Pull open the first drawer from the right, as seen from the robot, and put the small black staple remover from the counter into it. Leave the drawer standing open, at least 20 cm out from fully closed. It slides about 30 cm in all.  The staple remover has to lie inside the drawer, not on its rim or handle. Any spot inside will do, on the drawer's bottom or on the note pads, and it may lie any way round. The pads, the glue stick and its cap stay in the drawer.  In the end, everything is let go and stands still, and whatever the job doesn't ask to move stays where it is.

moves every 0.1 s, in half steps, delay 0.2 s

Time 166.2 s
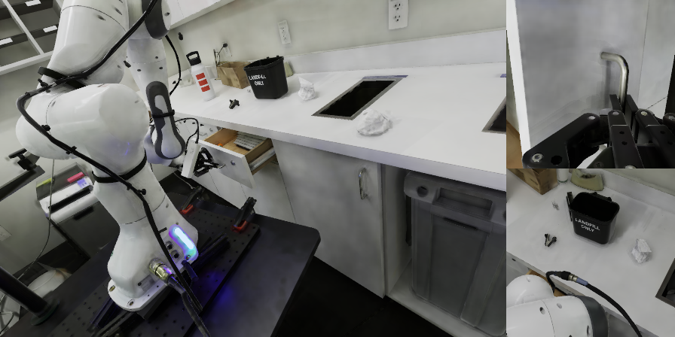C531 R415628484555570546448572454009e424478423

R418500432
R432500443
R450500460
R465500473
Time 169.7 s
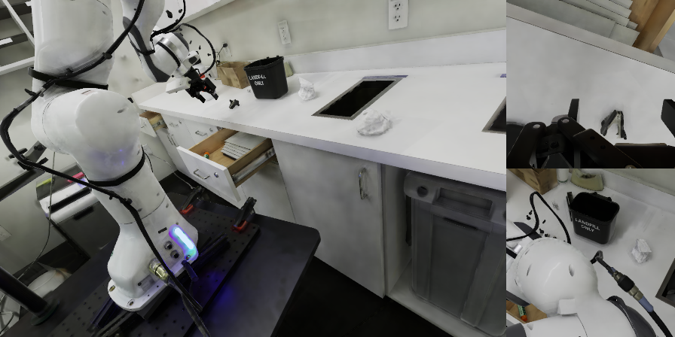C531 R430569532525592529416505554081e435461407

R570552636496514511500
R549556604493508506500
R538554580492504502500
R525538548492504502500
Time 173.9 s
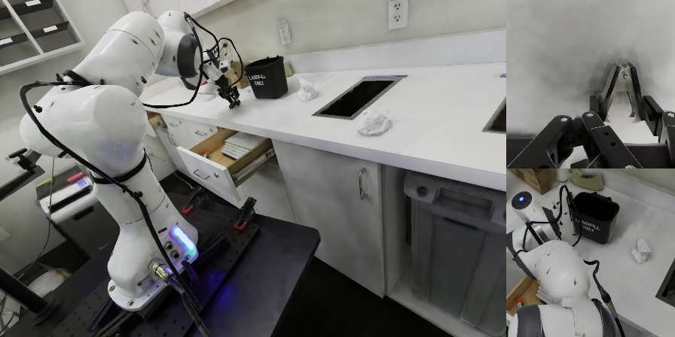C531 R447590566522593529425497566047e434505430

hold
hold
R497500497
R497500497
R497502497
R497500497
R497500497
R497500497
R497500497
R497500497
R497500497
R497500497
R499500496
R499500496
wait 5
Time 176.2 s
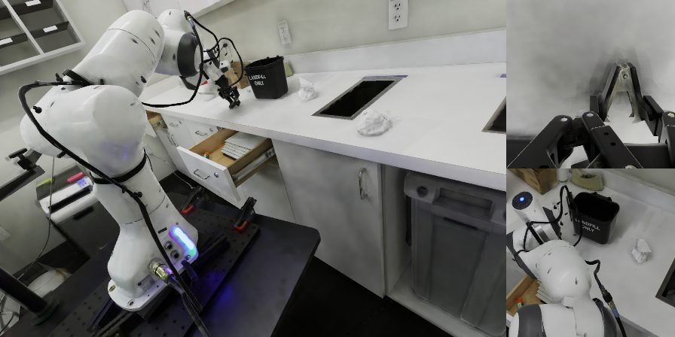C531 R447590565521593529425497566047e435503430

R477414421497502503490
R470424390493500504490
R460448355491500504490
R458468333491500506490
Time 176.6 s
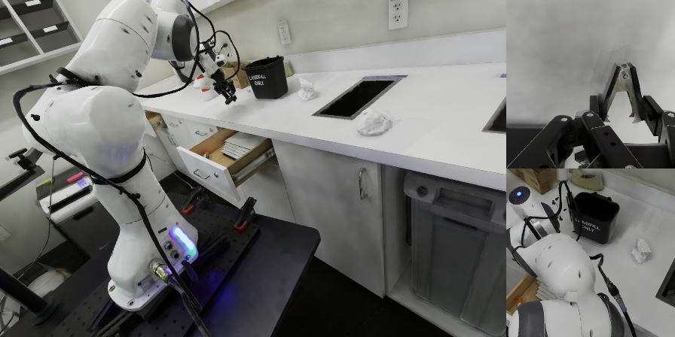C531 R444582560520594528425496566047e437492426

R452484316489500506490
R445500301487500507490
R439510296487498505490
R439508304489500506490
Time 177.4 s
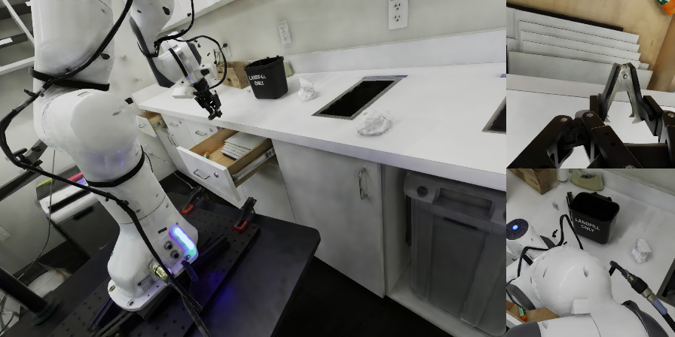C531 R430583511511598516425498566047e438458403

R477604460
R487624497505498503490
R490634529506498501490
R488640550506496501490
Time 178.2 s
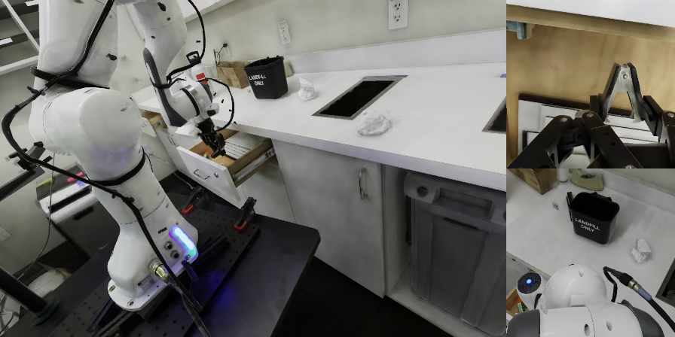C531 R425617486506599509426499567047e438465410

R498564576509496496490
R498548574511496494490
R499530572511494494490
R498516568511494494490
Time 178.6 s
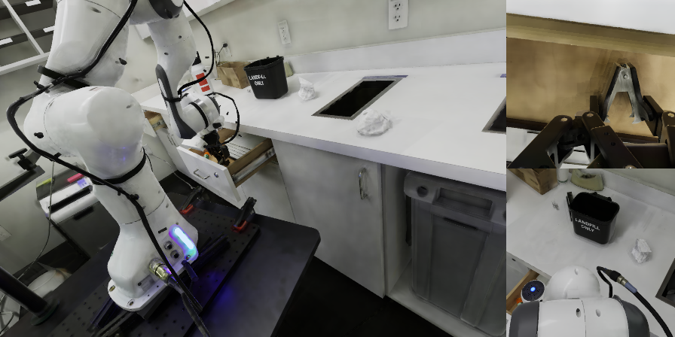C531 R425629487506599509426498568047e438474417

R497512562509494494490
R497512560509494496490
R497512560509494496490
R497512560507494496490
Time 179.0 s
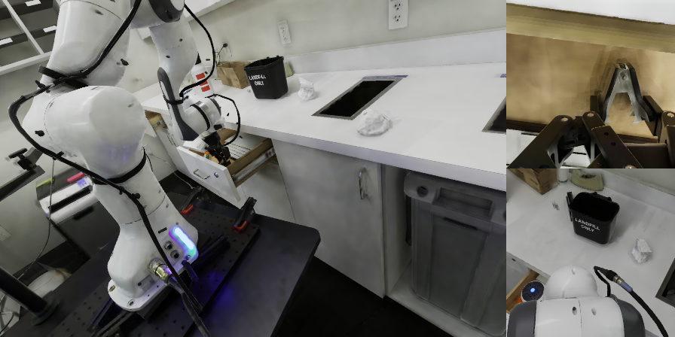C531 R425630488506599510426498568047e438475418

R498512558507496496490
R499512553507496496490
R499512551507496496490
R500512547505498497490
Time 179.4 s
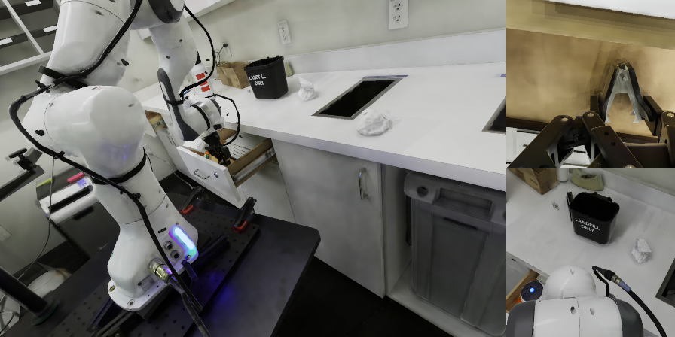C531 R425630490507599511426498567047e437476419

R500510545
R499510541
R501510541
R501510541
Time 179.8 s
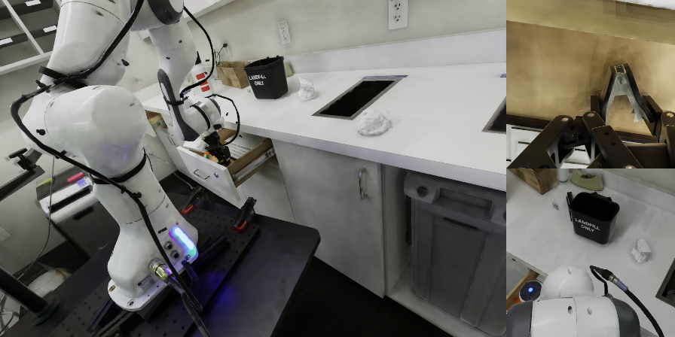C531 R425631491508599511425498566046e436476419

R501504541506500499517
R501500541506500499517
R500498539506500499524
R501494541506500499519
R503470542506498499510
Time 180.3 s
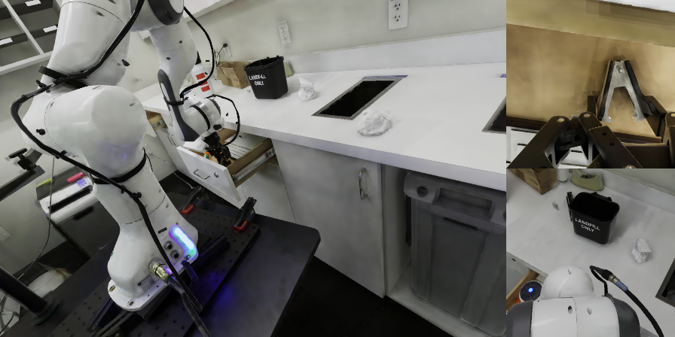C531 R425632490507599511425498566056e436477419

R503448544508498498500
R501420541508498498500
R501394534507500496500
R504362526505500497500
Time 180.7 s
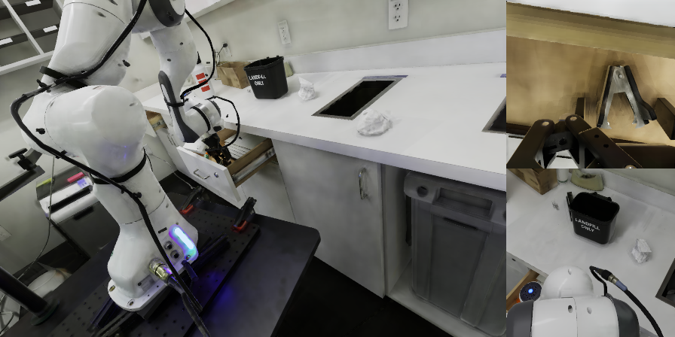C531 R424632491507599511425498566071e437477419

R509342514
R514334507501498494510
R517336502501496494510
R518354500501496494513
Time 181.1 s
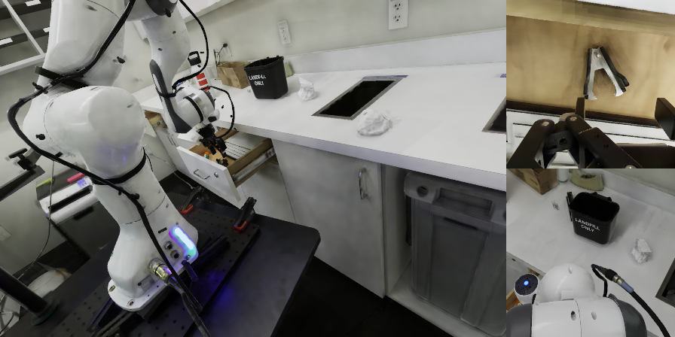C531 R422619494506599513426495567071e436470414

R516370499499496494505
R516396499499496494506
R513414501499496496500
R511436504
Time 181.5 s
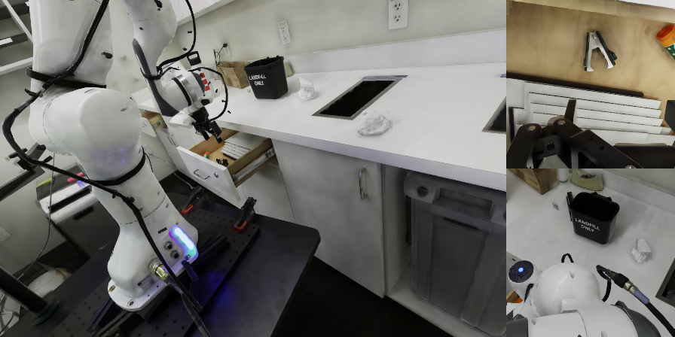C531 R423603494506599513426496567086e435459405

R511450506
R512458508
R510462510
R511462512
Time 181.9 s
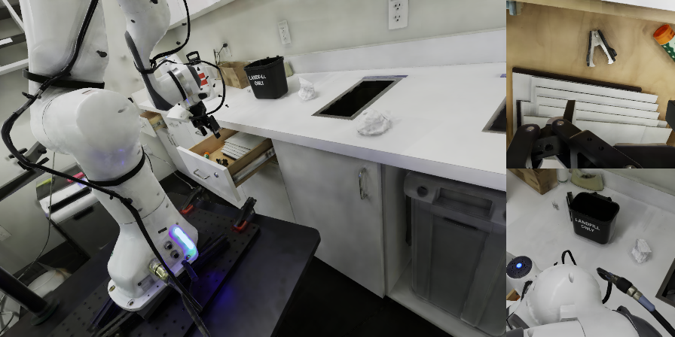C531 R423598493507599513426496567087e435456402

R509460514
R509462514
R508472510
R504484507
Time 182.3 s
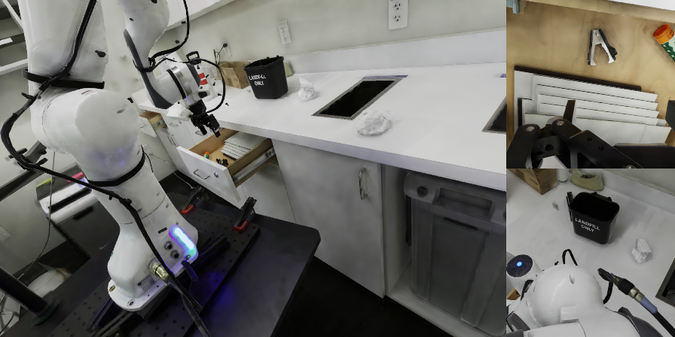C531 R423596493507599513425496566087e434455400

R501498504
R498506502
R498508502
R498508502
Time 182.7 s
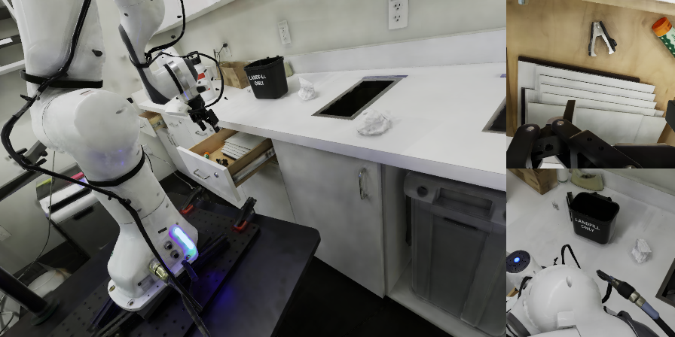C531 R424592494508599513425497566087e433453399

R498508502
R498508502
R498508502
R499506504
R499504504
R501502506
R501500506
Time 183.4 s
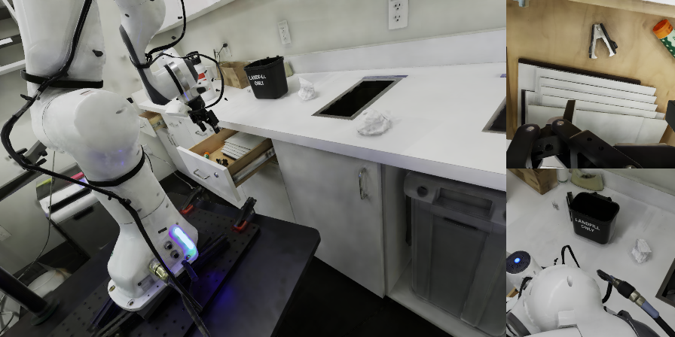C531 R424593494508599513425498566087e434454399

R501500506
R501500504
hold
hold
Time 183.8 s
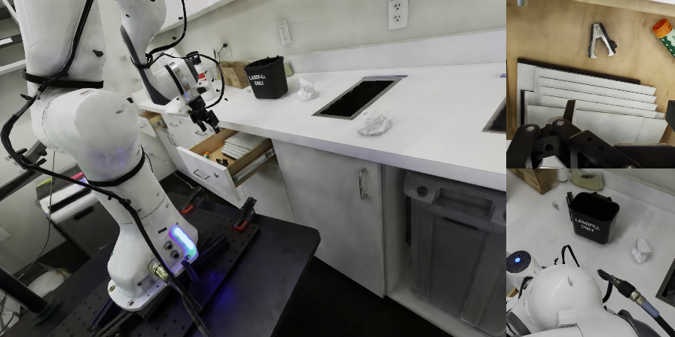C531 R424593494508599513425497566087e434454399

hold
hold
hold
hold
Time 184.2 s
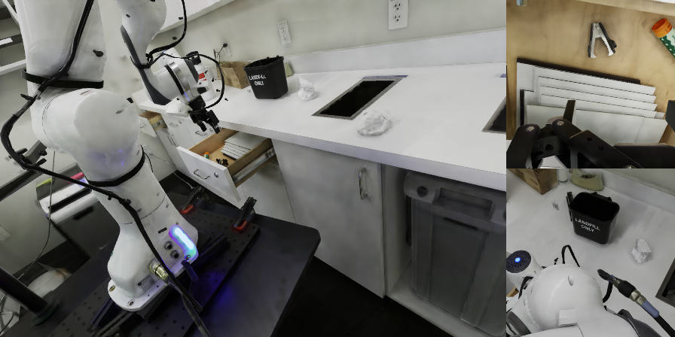C531 R424593494508599513425497566087e434454399

hold
hold
hold
hold
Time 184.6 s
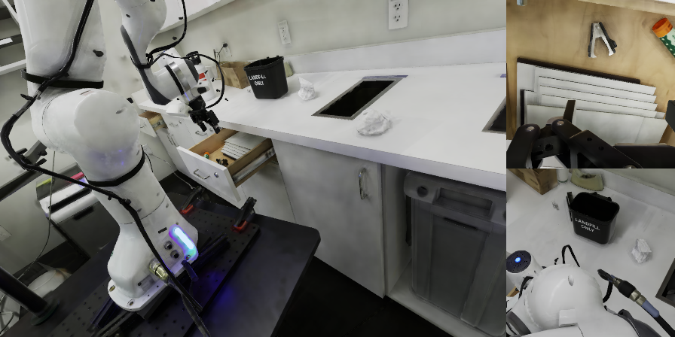C531 R424593494508599513425497566087e434454399

hold
hold
hold
hold
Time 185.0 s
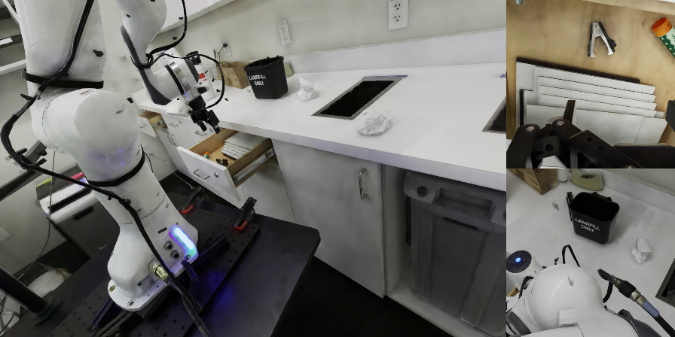C531 R424593494508599513425497566087e434454399

done
